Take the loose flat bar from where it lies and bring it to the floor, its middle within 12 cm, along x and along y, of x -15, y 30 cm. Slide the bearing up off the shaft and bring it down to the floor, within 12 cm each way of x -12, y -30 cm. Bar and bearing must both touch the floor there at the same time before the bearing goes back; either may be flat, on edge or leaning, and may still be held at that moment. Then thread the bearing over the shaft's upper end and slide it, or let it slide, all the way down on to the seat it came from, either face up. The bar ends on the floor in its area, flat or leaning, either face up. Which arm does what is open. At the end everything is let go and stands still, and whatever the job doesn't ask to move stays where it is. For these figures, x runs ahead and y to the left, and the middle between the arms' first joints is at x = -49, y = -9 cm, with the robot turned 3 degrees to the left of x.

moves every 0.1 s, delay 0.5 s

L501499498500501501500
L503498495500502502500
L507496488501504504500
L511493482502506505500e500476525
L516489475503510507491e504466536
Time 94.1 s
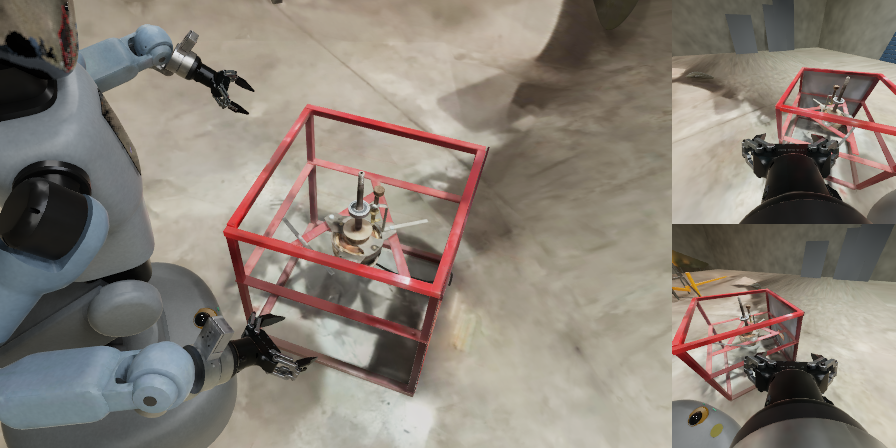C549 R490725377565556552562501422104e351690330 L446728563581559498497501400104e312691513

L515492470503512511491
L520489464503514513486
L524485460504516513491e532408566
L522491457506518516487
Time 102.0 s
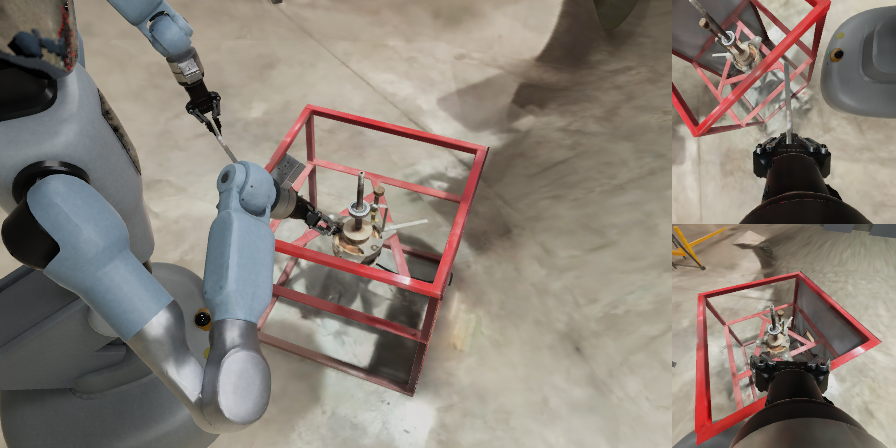C549 R500726452546578542568500426088e466687331 L423738536522598496413518454011e358589540

R514518525e517486523 L498574509e542551508
R518520521 L496575507e550551502
R517523518 L496576507
R517524517e510490517 L496575508
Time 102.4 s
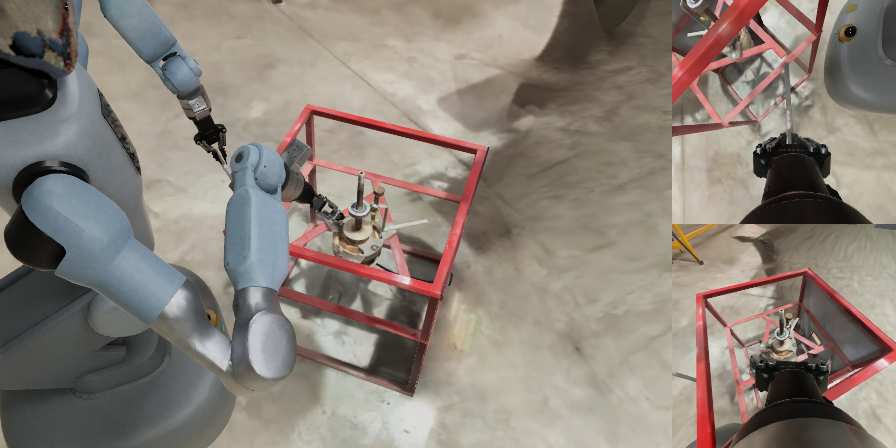C549 R502730465544580541568500427088e474687345 L423768538522598496413517454011e361617554

R518523514e513485515 L497575510
R519520512 L498575511
R516518510 L499571512
R513517509e508488514 L498540510e568536457
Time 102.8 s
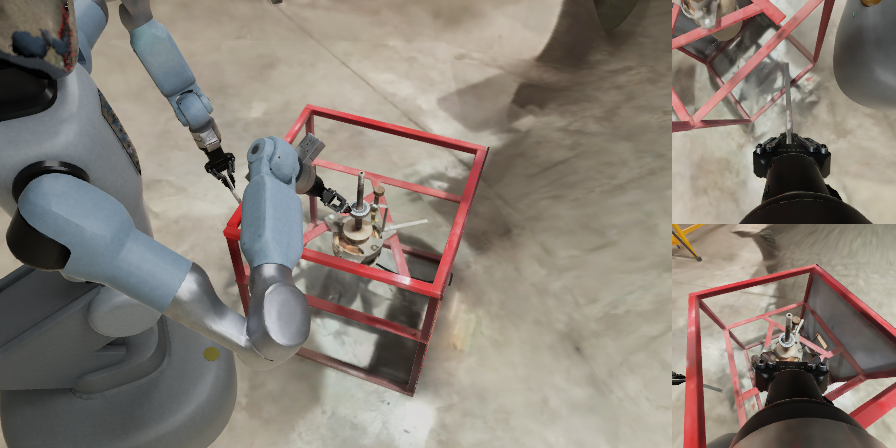C549 R507737476543581540568500427084e479685355 L424797541522597496414517453011e377639556

R509510505e508487509 L499513514504504500490e534513477
R506501501 L498502512
L497500502
hold
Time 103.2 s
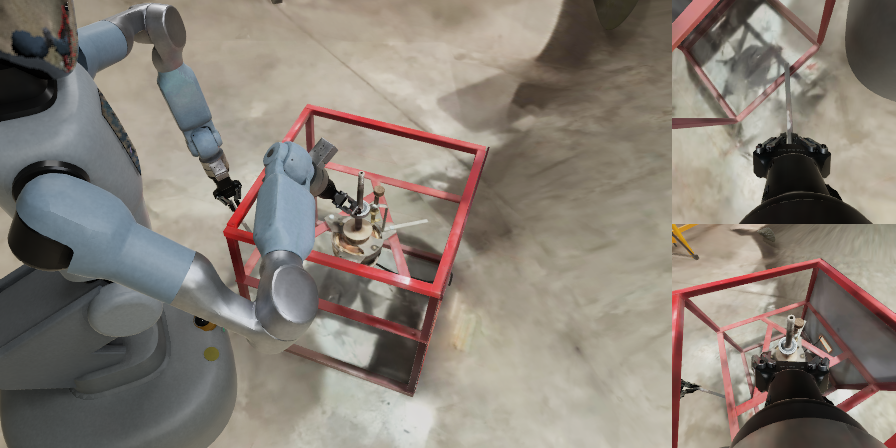C549 R514747483542581540568500427084e482682361 L424830542522597494415516449011e397663548

hold
hold
hold
hold
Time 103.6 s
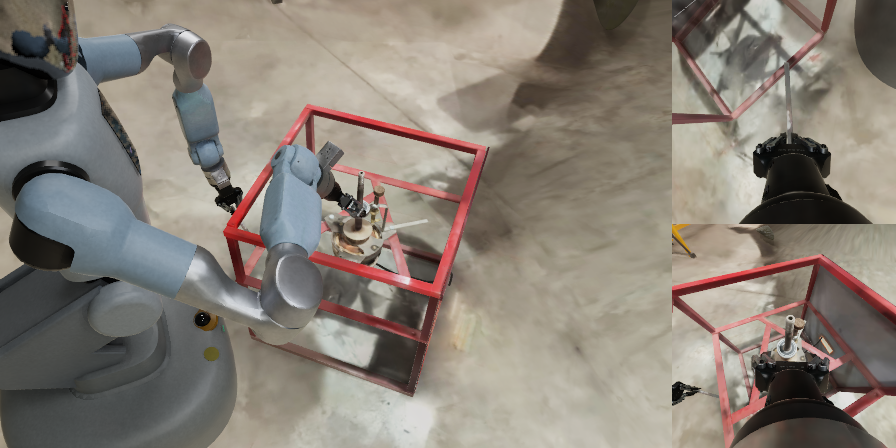C549 R516750484543582539568500427084e484679364 L424834545522598496414518453011e410670540

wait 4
L499498504e499498502
L495491513500500502490e494490508
L487481525501501503490e485480516
L483471536502500503490e476470523
L476464539501499504490e467463526
L473457540500499504490e457458527
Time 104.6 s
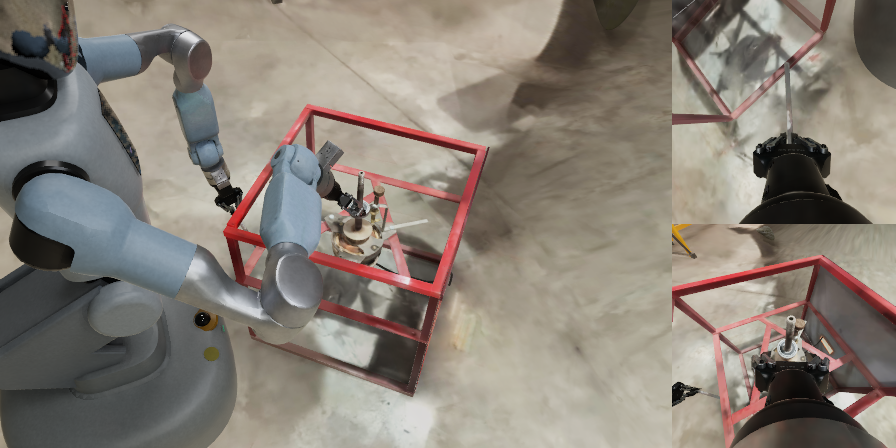C549 R516749484543581539568500427084e484679364 L424834545522598496414518453011e409669541

L469453537500498504490e447456525
L467452531499498503490e437458521
L466454520498498502490e428463514
L468458512e420471506
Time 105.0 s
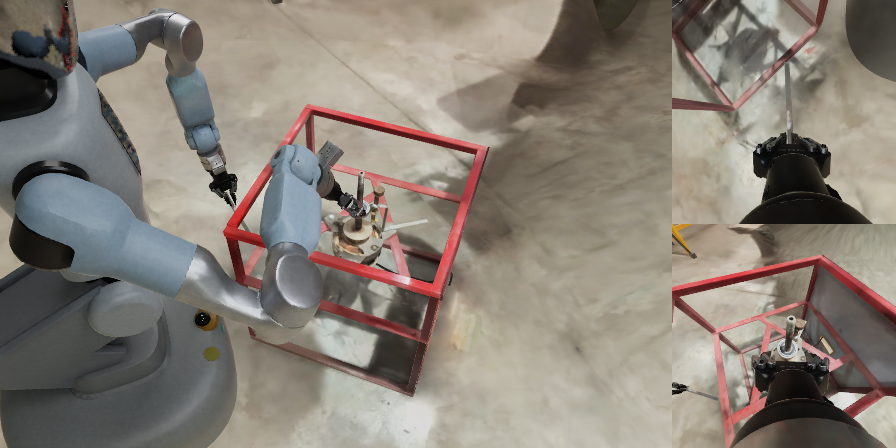C549 R516749484543581539568500427084e484679364 L417825556517599497412513454011e402660547

L474464501498499499490e416482498
L481470492497499498490e416495489
L490476488498499496490e419507481
L498482483499499495490e425519475
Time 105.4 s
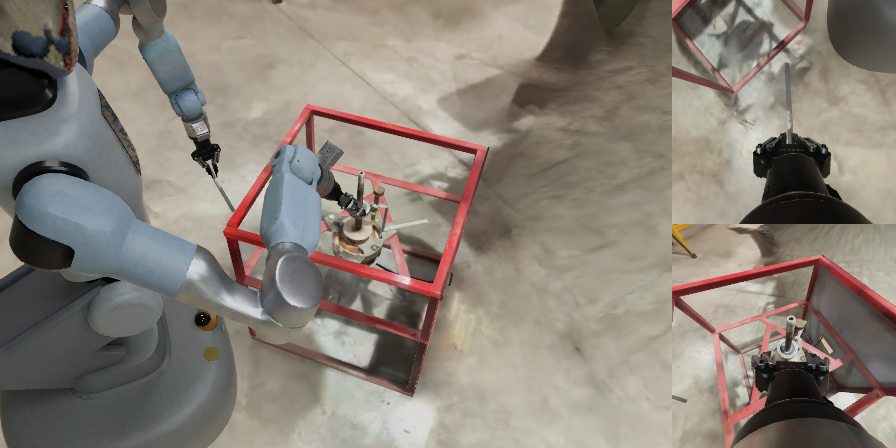C549 R516749484543581539568500427084e484679364 L398804571509600496412506453011e374643556

L506487481499499494490e434529470
L515491478500500493490e445537467
L519493481501499494490e456541466
L524493483501499494490e468542468
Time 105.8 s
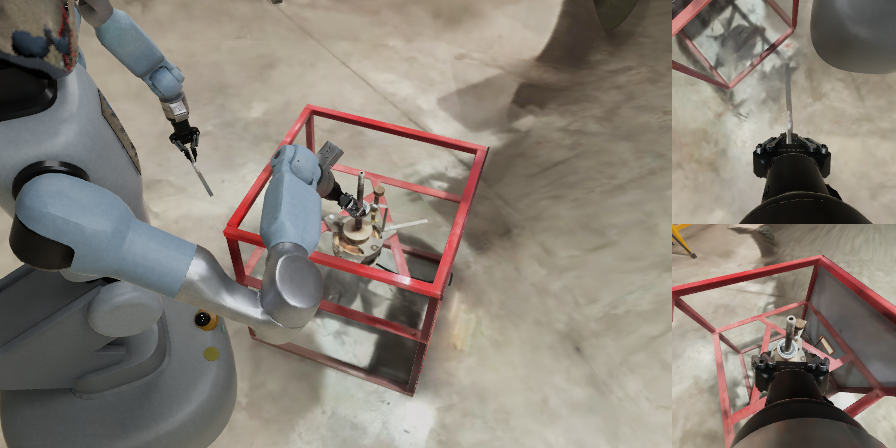C549 R516749484543581539568500427084e484679364 L387792570508599494412504453011e345638554

L526493488502499494490e477540471
L523494490502499495490e485534475
L518495493501499496490e491526482
L512496497e496515489
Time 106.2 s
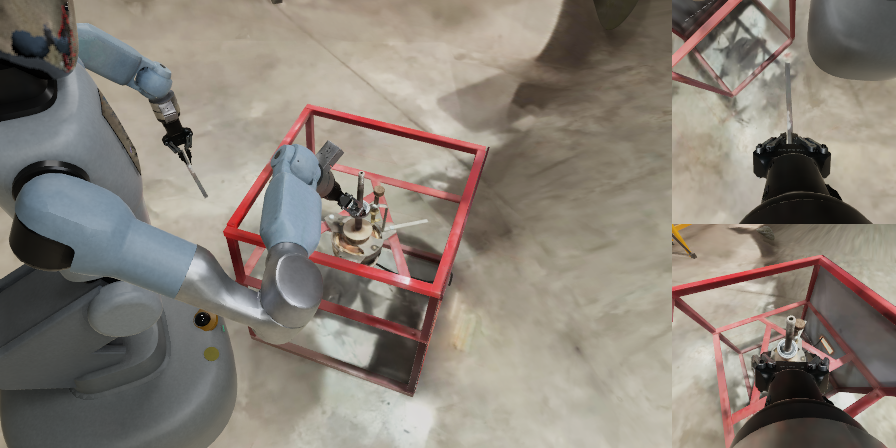C549 R516749484543581539568500427084e484679364 L387788563514599493412509454011e319650542

L505498500e498506496
L502499502
L500500502
L499500502
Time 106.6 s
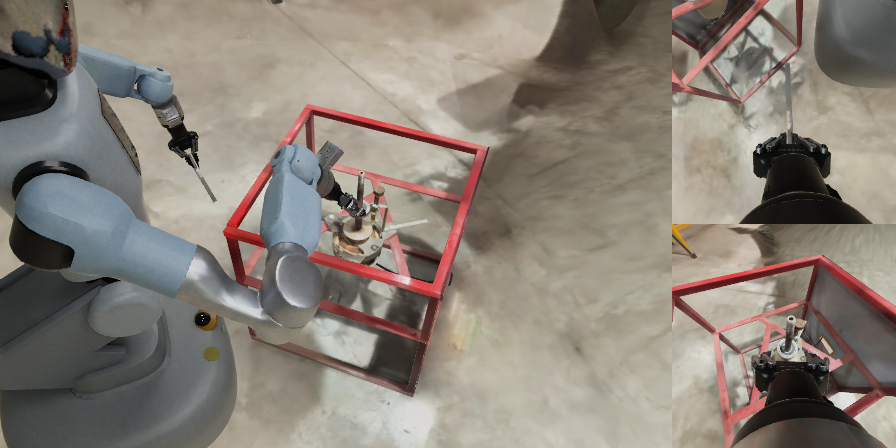C549 R516749484543581539568500427084e484679364 L395787557520598496413516453011e310664531

L498500501
L498500501
L498500501
L498501501
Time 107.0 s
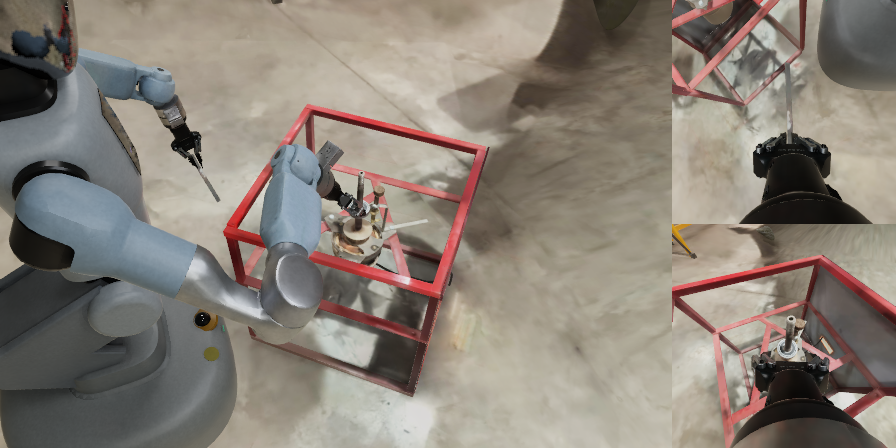C549 R516749484543581539568500427084e484679364 L398786556522597496413517453011e309668528

L498501501
L498501501
L498501501
L498501501
L498501501
L498501501
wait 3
R501501500 L501503499
R501502501500500501500 L503507499
R501502501e507487504 L508516498
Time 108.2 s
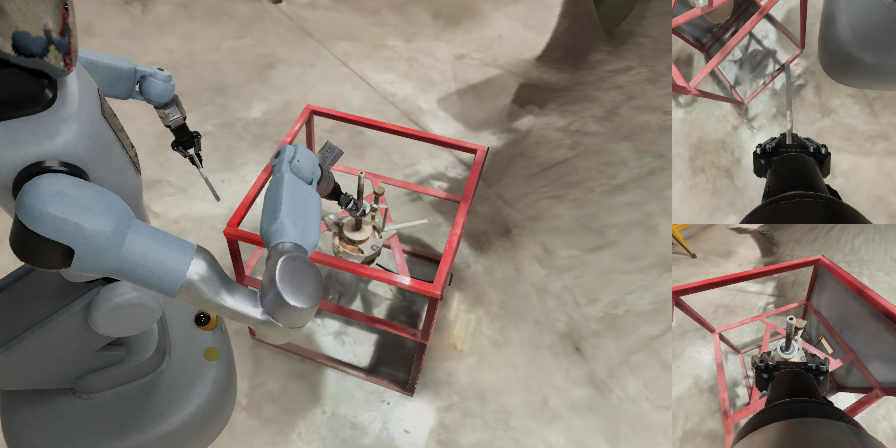C549 R516749484543581539568500427084e484679364 L398786557522598496414517453011e309668528

R501502501e509483504 L511523497
R504501500 L515533495
R503503500 L519541494
R502504502 L523551493
R503505503e505489507 L527557492
R503506503e506487507 L529562490
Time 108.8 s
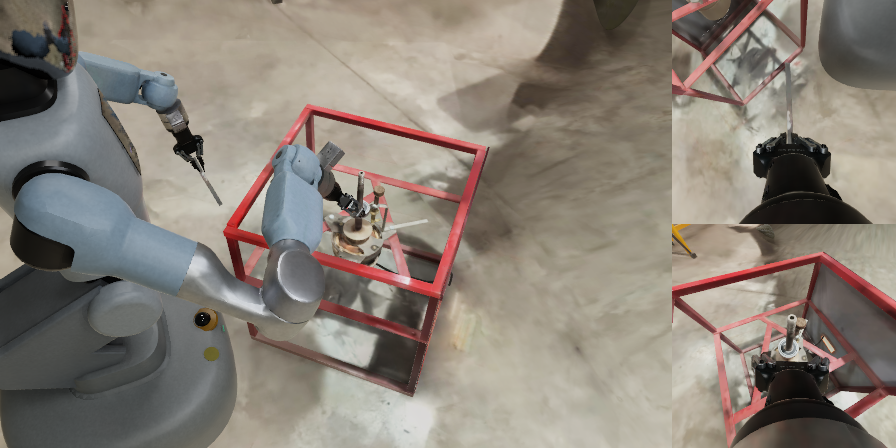C549 R516750485542582540568501427084e485677365 L399791556521598496413517453011e312671529

R505504502 L530564491
R503505503 L528562492
R503505502 L526560494
R503505502e503494506 L521552496
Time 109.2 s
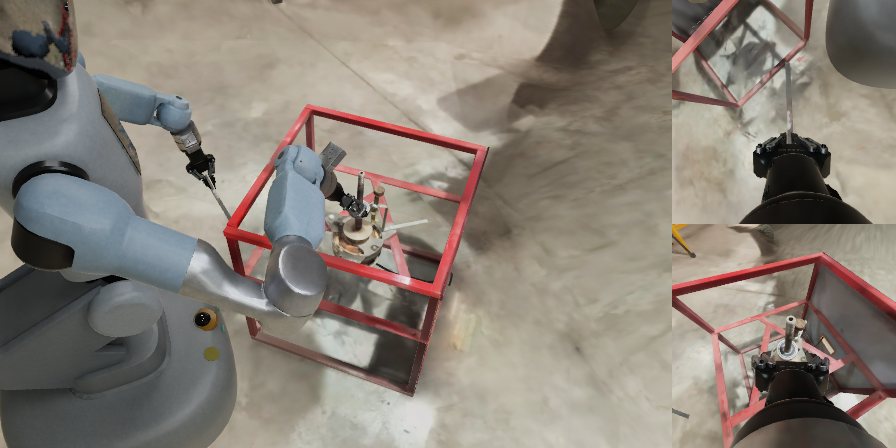C549 R517752485541582540568501427084e486675366 L407813553521598496413517453011e323688526

R502506502e503493507 L516545497
R503504503 L510537500
R502504502499500500500 L506532500
R502503501 L503528502
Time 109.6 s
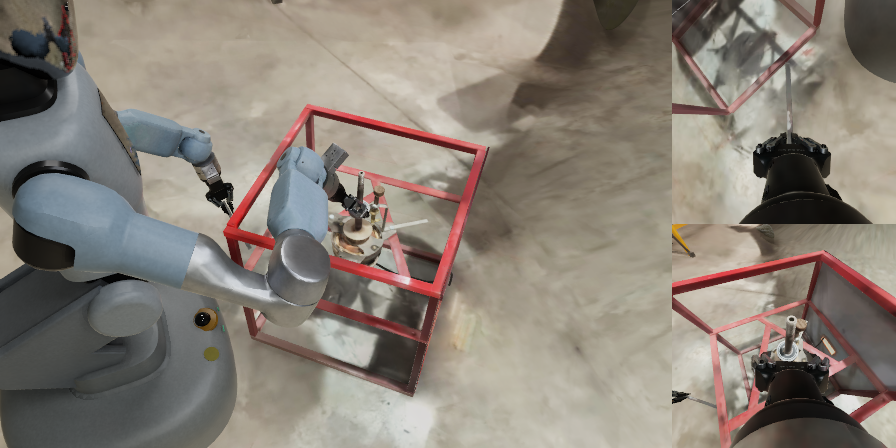C549 R519754486542582539568500427084e488672368 L419839548522597496413518454011e341706519

R501502501 L502526502
R501502501 L500519503
R500502501e503493504 L498512503
Re503492503 L499505504
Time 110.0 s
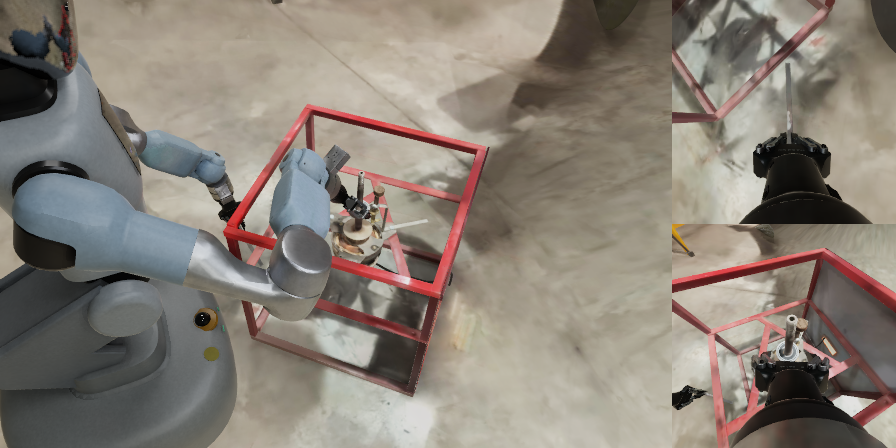C549 R519755487542582539568500427084e488671370 L424853547522597496413518453011e357713514

L501501502
L502499502
L503499501
L503499501
